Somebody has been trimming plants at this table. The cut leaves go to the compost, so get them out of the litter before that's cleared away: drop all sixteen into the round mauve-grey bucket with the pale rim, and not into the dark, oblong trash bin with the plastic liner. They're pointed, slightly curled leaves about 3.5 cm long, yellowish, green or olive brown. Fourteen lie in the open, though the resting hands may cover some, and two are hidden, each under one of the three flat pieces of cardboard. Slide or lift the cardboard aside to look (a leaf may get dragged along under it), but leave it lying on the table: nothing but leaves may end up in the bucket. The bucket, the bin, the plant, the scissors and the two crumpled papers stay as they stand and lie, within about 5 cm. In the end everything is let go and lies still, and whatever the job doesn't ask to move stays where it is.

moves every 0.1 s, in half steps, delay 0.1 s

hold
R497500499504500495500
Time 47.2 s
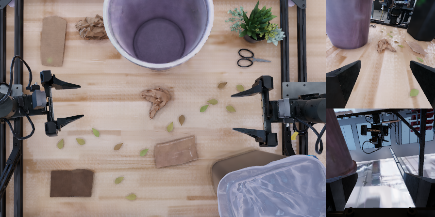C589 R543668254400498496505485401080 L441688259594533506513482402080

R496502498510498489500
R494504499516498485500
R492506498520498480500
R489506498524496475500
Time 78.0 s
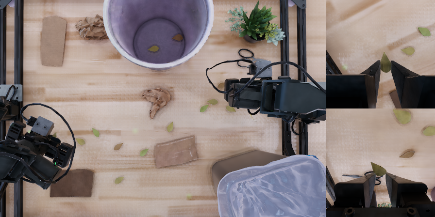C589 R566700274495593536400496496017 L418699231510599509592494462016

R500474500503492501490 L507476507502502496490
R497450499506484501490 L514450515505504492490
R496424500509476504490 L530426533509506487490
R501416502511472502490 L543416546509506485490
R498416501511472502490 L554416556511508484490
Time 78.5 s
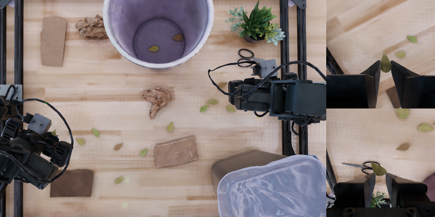C589 R566689274489591539401495484017 L422689236516598512591490459016

R498424501510474501490 L557422561511508484490
R493432504508476502490 L562430565511508484490
R488436508507478503490 L565436568510508482490
R480438513508478502490 L567438571511508484490
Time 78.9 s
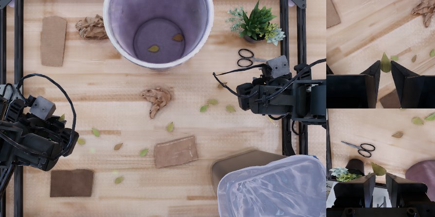C589 R565674275480589542406495466017 L434674247527595516587483453016

R473438517508478502490 L566440570511508484490
R463440521508476502490 L567440569511508484490
R458440524508474502490 L568440570509508485490
R450442529508472502490 L567440571508508483490
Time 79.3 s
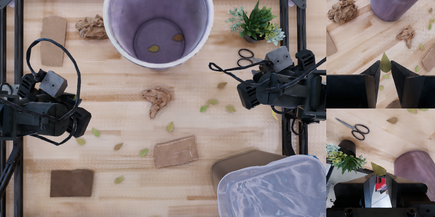C589 R557661280471586542414496449017 L450661263540589520581476447016

R442440532509470504490 L566440570510508482490
R434442537512468504490 L567440569511508484490
R429440541514466503490 L567440569511508484490
R424442544513464501490 L565440568509506485490
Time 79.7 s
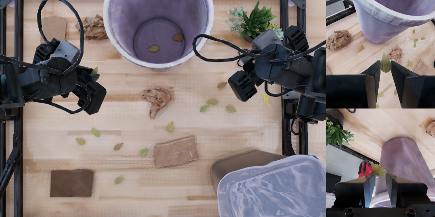C589 R546651287461583541425498434017 L462651275550584523576471442016

R422442545511464502490 L563442566509506485490
R420444546512464504490 L563444566509508485490
R422444545514464503490 L563442566511508484490
R421444543514464503490 L563442566511506484490
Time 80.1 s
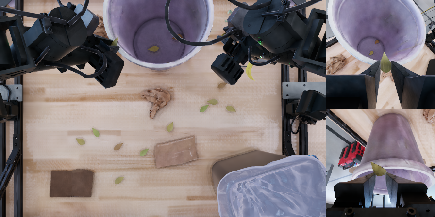C589 R530640296450579536444502417017 L475641289560576525569466436016

R421444543511464502490 L563442566509508485490
R435452539511470502490 L553450554508508486490
R447462532508476502490 L542462544507506488490
R472482515504486500516 L522478524504502495517
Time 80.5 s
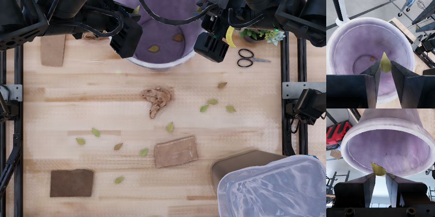C589 R515630305441575529464508407017 L486631301569568525562463431016

R490494504500496500516 L508492509502500499517
R499500498500500500513 L501500502500500500514
hold
hold
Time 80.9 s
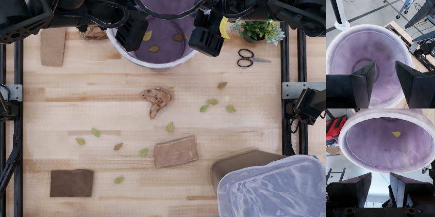C589 R513629306440575527468509406031 L489629303570567525561463430031

hold
hold
R509486477506490501513 L484484479506508501512
R519470455512478504513 L468468461512514500512
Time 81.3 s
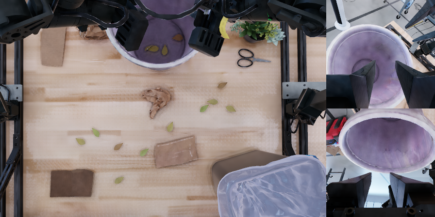C589 R513629306440575527468509406034 L488629303570567525561463430033

R526456436518470505508 L454456446516520499508
R528450428520468509500 L450454444519524500500
R528450428520468509500 L449452442520524502500
R528452428520468506500 L448452441519524500500
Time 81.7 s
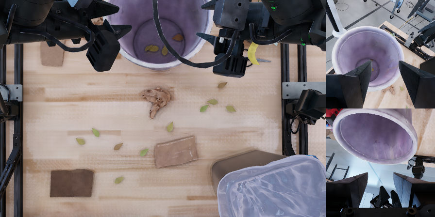C589 R517620294431569523487519403044 L480620293574564522550471418043

R528450428520466506500 L448454441519524500500
R529450427520466506500 L447454443519524500500
R531450426519468507500 L449452442520524502500
R531450426519468507500 L448452441520524502500
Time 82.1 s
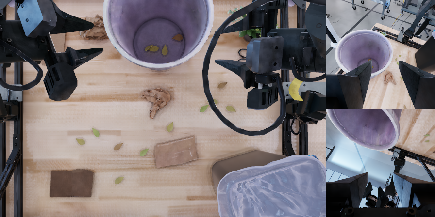C589 R523608277423563513512534407044 L468608279578561516532484407043

R517468456512480504500 L467470464512514500500
R506488487506494501500 L489490490
hold
hold
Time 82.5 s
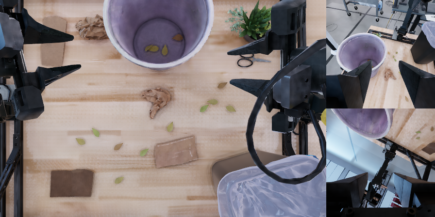C589 R525604272421561510519540410044 L464604274579560514526489404043

hold
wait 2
R494506499500496500500
R481524493503490493500
R461548487506480484500
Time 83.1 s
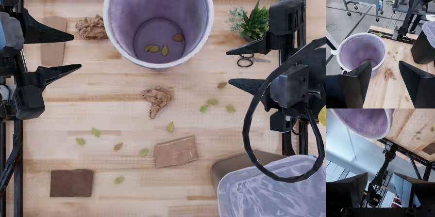C589 R524605272421561509520539410044 L464604274579560514526489404043

R446572478510470475500
R433594469511460469500
R428616461510452467500
R429634455509444466500
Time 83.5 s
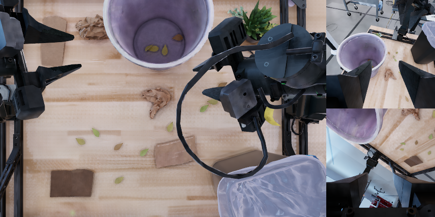C589 R512621267433574497546538420044 L464604274579560514526489404043

R437650450508438464500
R449660442505436466500
R463664438500434467500
R478664436495434470500
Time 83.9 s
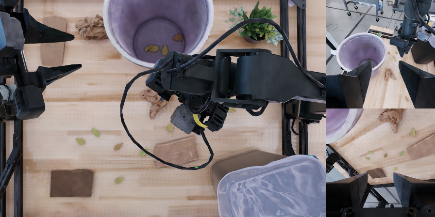C589 R500651256459588476583525450044 L464604274579560514526489404043

R494660438490436473500
R507652441487440475500
R518636443484444479500
R526620448484452482500
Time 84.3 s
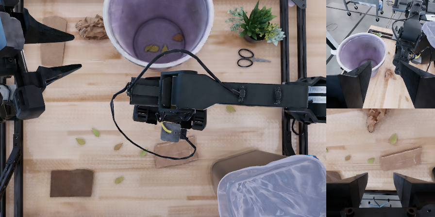C589 R499683243491590457599505488044 L464604274579560514526489404043

R529602456484460486500
R528580466486468490500
R523558476488476493500
R514534484492486495500
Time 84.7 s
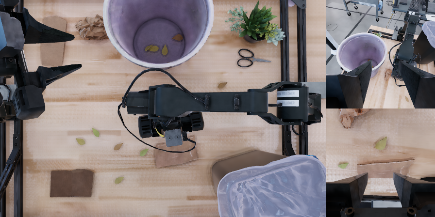C589 R504703234512585448599496515044 L464604274579560514526489404043

R505512492496496500500
hold
hold
hold
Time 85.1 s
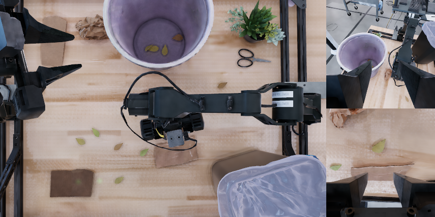C589 R505706232514583446598496518044 L464604274579560514526489404043

hold
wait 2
R501518502500500500536
R504540500500500500536
R504542500500500500524
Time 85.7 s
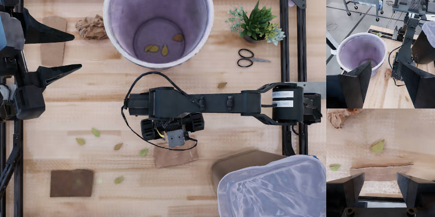C589 R506708232514583446598495518065 L464605274579560514526489404043

R502534499500500500506
R499522498
R500518500
R500510474
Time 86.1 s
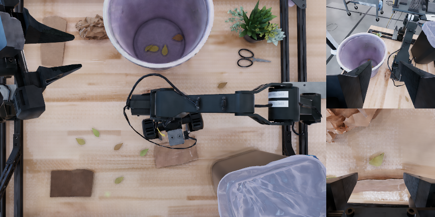C589 R506714232514583446598496518079 L464605274579560514526489404043

R501504450
R501500435
R500498436
R498500437
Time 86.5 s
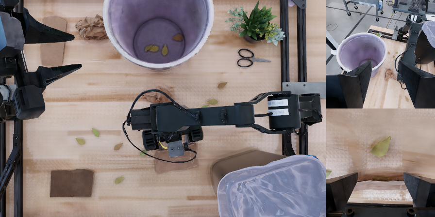C589 R506715221514583446598495518079 L464604274579560514526489404043

R498498437
R498500437
R500500436
R499500439
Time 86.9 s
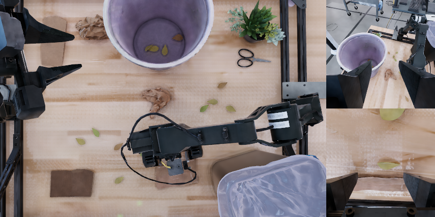C589 R506715210514583446598495518079 L464604274579560514526489404043

R499498439
R503480486
R506460536
R509456558502500499473
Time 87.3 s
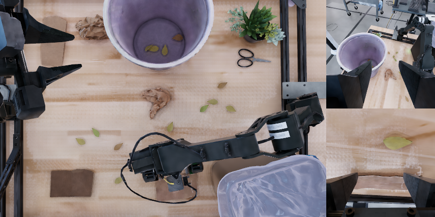C589 R506712203514583446598495518079 L464604274579560514526489404043

R509464556500498500473
R511468550500498500483
R508466554
R507478533
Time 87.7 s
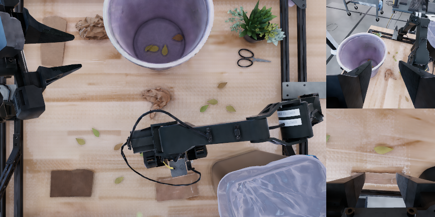C589 R507704215514583446598495519053 L464604274579560514526489404043

R503494512
hold
hold
hold
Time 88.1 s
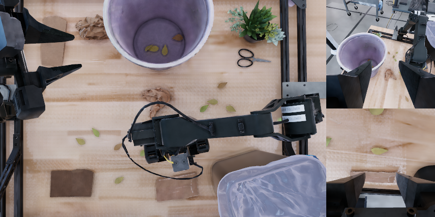C589 R508702217514583446598495519053 L464604274579560514526489404043

hold
R496502509503508498500
R487500532511526498500
R478500562519546497500
R472496582525562498500
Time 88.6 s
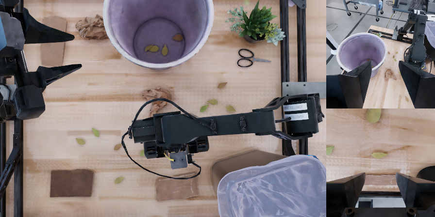C589 R507703222510586449599493507053 L464604274579560514526489404043

R472494587523568499500
R478494578519562500500
R488496552512540500500
R496498524506516501500
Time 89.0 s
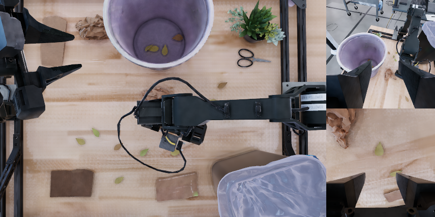C589 R503702239491593463593494464053 L464604274579560514526489404043

hold
hold
hold
hold
